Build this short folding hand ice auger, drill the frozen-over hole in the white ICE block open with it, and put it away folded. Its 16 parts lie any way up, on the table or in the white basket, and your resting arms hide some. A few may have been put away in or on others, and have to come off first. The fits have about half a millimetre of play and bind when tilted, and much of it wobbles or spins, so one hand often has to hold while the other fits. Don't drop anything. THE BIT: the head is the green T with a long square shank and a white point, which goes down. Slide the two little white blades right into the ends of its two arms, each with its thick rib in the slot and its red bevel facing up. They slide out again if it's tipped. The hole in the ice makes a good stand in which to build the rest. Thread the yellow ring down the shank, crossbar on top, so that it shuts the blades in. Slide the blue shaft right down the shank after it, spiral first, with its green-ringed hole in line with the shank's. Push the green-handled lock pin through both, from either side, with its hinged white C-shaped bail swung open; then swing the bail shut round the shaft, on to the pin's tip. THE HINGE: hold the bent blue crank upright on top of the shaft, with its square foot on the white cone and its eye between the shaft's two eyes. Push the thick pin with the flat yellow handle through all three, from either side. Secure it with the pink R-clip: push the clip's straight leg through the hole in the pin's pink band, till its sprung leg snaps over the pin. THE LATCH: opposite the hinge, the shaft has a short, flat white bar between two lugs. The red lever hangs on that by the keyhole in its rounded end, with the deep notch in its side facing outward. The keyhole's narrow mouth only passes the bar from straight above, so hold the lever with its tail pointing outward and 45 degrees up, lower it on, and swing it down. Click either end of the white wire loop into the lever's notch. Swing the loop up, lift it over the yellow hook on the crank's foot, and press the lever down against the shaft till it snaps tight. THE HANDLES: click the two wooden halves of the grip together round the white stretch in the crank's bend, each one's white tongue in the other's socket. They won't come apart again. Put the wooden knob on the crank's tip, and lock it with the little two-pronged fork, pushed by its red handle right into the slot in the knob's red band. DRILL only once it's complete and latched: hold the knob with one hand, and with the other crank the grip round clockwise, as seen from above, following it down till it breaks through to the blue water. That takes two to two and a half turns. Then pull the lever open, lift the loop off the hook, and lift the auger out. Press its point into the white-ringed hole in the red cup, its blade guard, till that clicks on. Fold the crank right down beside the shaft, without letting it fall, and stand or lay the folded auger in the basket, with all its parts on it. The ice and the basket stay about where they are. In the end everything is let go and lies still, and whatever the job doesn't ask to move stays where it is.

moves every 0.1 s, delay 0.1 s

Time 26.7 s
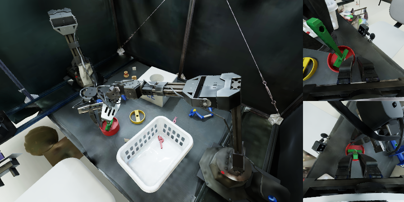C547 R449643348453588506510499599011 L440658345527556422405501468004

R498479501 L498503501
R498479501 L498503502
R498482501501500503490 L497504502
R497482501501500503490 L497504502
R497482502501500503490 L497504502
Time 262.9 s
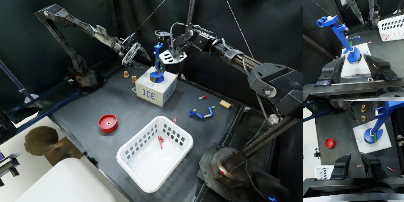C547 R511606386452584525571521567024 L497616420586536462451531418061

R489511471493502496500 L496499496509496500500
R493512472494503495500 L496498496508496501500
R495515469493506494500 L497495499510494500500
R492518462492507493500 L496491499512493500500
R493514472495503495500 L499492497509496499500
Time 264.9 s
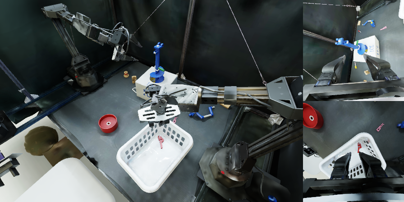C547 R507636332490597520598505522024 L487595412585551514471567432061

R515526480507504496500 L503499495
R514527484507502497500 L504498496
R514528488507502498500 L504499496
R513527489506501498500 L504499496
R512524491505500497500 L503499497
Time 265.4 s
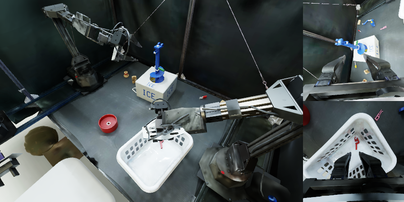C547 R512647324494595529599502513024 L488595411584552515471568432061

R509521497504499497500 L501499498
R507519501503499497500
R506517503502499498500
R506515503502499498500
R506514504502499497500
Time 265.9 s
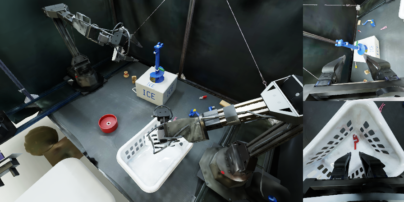C547 R514653322494595532599502512024 L488595411585551515471568433061

R506513504502499497500
R506513504501499497500
R507512504501500497500
R507510503501500497500
R506507503501500497500
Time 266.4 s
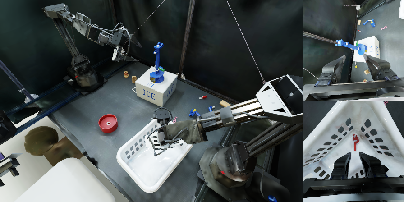C547 R514657323494594532599502513024 L488595411585551515471568433061

R506506502501499497500
R506505503502499497500
R506505503502499497500
R505505502
R505504501
R503502501
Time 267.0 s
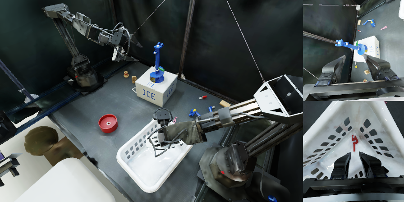C547 R515658323496594533599500513024 L488595411585551515471568433061

hold
hold
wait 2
R498506501499500501500
R496511502
R496512504499499502500
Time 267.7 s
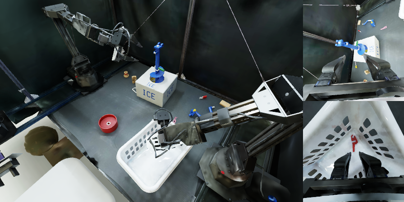C547 R515660323496594533599499514024 L488595411585551515471568433061

R497509504
R498507504
R499507503
R499506503
R500507504
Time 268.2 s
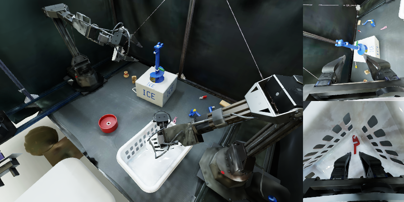C547 R514664324494594533599501515024 L488595411585551515471568433061

R499507504
R499506504
R500504503
R500501502
hold
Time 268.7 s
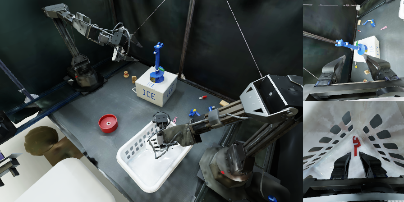C547 R514666325494594533599501515024 L488595411585551515471568433061

hold
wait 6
R501500500500501500476
R501500500500501499476
R501500500500500499489
R501500500500500500493
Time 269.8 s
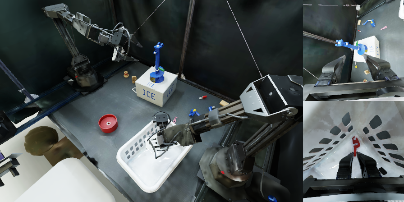C547 R514666326494594533599501514007 L488595411585551515471568433061

R499499500500500500493
R500500500500500500493
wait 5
R500491500
R500482500
R499470497500501501493
R497463495501501503493
R492456494500507508493
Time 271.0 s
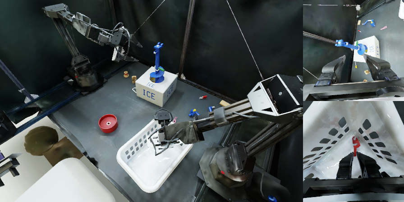C547 R516661325497595532599499512007 L488595411585551515471568433061

R487452494498511513493
R482454497496514515493
R479459501495515516493
R478463506495516517493
R477465509495516517493
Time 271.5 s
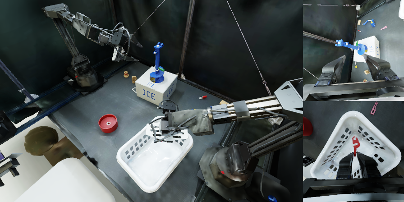C547 R513645324488595529599514493007 L488595411585551515471568433061

R475465512495515517493
R475466514495515517493
R475465516496515518493
R475465517496515518493
R476464519496515518493
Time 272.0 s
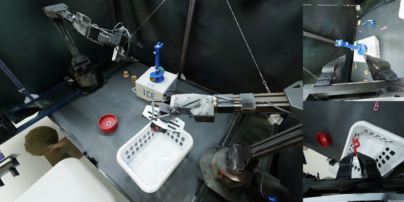C547 R505634329475593525588533466007 L488595411585551515471568433061

R477464521496515518493
R477463524497515519493
R478462525497514519493
R479461527497514519493
R480460528498515519493
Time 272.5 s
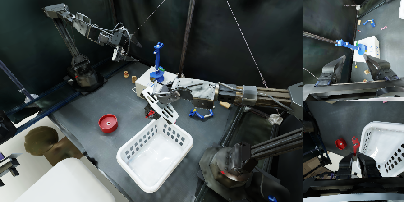C547 R498622339460588526568548444007 L488595411585551515471568433061

R482460530498515519493
R483460532498514519493
R485460534499514519493
R486459536499514519493
R488459537499514519493
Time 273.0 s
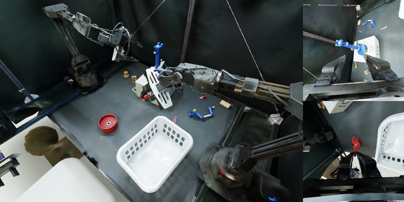C547 R492610352446578533538557427007 L488595411585551515471568433061

R490459538499514519493
R493458540500514519493
R495458540501514520493
R498458542502514520493
R501458544502514520493
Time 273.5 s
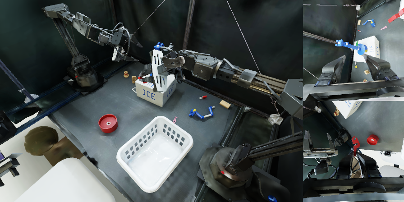C547 R491597369437564544505560420007 L488595411585551515471568433061

R503460542502513518493
R505462540502512517493
R504468531503510514493
R506469531504510513493
R507469533504510514493
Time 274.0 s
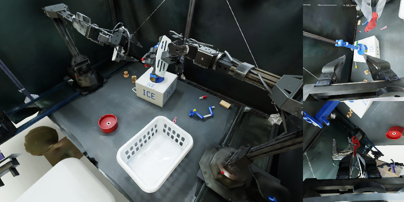C547 R494587386434550556476557421007 L488595411585551515471568433061

R507470531504509513493
R510474535504510513493
R510477534504509512493
R510479531504509511493
R507480521505506508493
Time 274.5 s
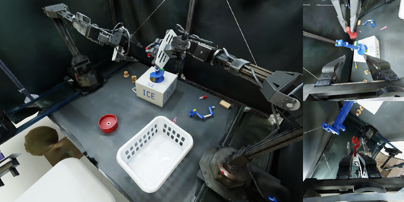C547 R498582400436539566456551427007 L488595411585551515471568433061

R504486516505504505493
R501490514504503504493
R502493513504503503493
R503492512504503503493
R502491509504502503493
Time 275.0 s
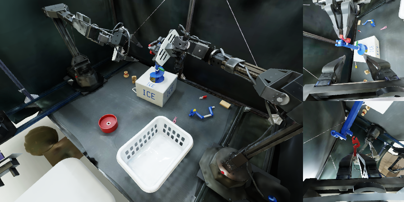C547 R500583407439535571448550431007 L488595411585551515471568433061

R501492508504502502493
R501494506503501502493
R503496505
R504497504
R503497503
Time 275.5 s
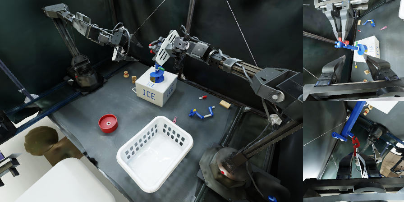C547 R501584410439533572446550432007 L488595411585551515471569433061

R503495502
R502494501
R502493501
R502493502
R502493501
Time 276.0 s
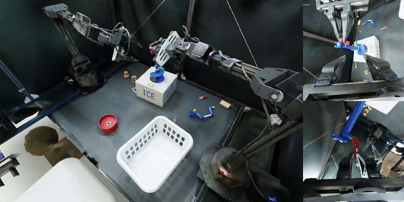C547 R501585410439533572446549432007 L488595411585551515471569433061

R502493501
R502493501
R501494501
R501495501
R501496501
R501496500
R501496500
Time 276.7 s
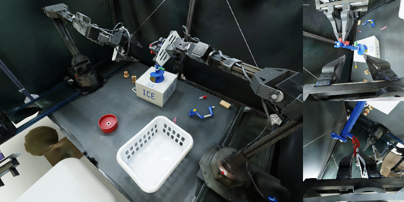C547 R501585410439532573446550432007 L488595411585551515471569433061

R501496500
R501497501
R501498501
R501498501
R501498501
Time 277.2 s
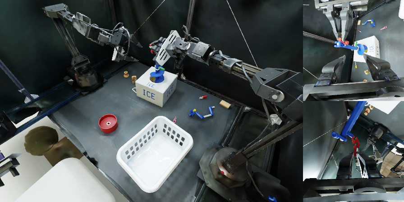C547 R501584410439532573446550433007 L488595411585551515471569433061

R501498501
R501498501
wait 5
R499497499
R498496498
R497494499
R497492500
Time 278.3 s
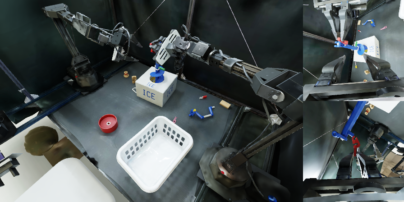C547 R501583410439532573445550433007 L488595411585551515471569433061

R496493500
R491495497
R490500496
R490504495
R490507495
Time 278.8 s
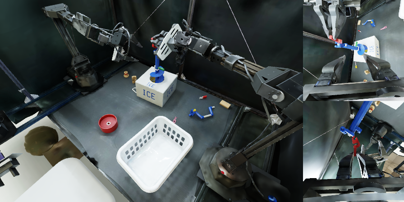C547 R503578412441529575444552435007 L488595411585551515471569433061

R490507495497498500493
R490507495498498500493
R490508495498498499493
R491507495498498499493
R493506496
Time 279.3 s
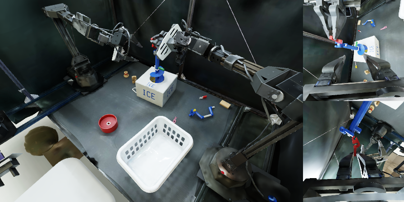C547 R502578412441530575444551435007 L488595411585551515471569433061

R496504497
R498502499
hold
hold
hold
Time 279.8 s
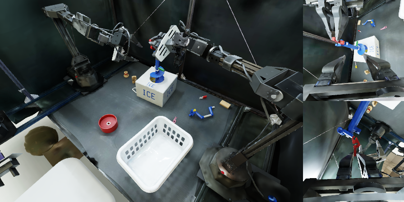C547 R501579411440531574445551434007 L488595411585551515471569433061

hold
R502502498501499501493
R503504497503498501493
R505507496503498502493
R508505496503498503493
R509503499501500503493
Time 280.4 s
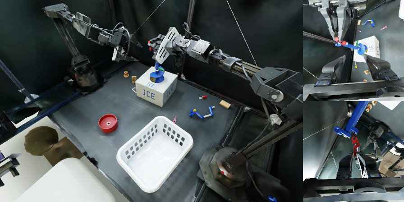C547 R500581410436528572449554433007 L488595411585551515471569433061

R508501500499502503493
R506501500
R504500500
R504500500
R505500500
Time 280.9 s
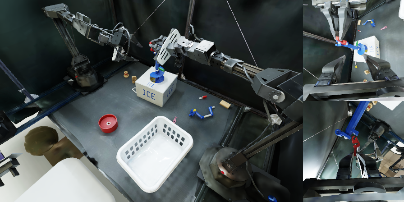C547 R501581410436527572447553434007 L488595411585551515471569433061

R504500500
R502500500
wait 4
R501501501
R501502501
R500503501
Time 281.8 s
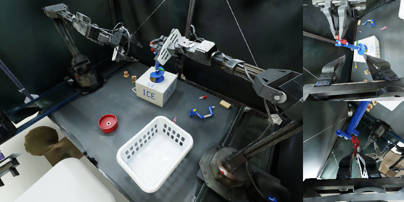C547 R502581410437527573447553434007 L488595411585551515471569433061

R499503500
hold
R498501500
R499502500
R499502500
